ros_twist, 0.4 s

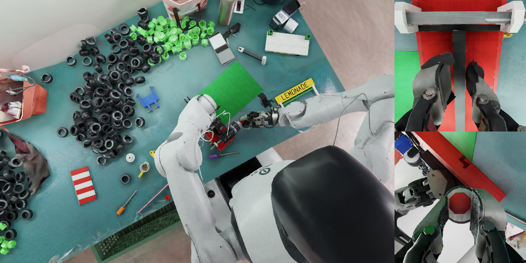R 284 -103 68, 37 76 -53, -69 -15 -71, 24. L 309 30 52, -39 -10 -92, -24 97 0, 13. Camera 296 130 1265, 4 -2 -100, -48 -88 0

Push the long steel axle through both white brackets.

right_twist: {linear: {x: -0.001, y: 0.015, z: 0.000}, angular: {x: 0.00, y: 0.00, z: 0.00}}
right_gripper: {position: 0.021}
left_twist: {linear: {x: -0.001, y: 0.002, z: 0.000}, angular: {x: 0.00, y: 0.00, z: 0.00}}
left_gripper: {position: 0.000}
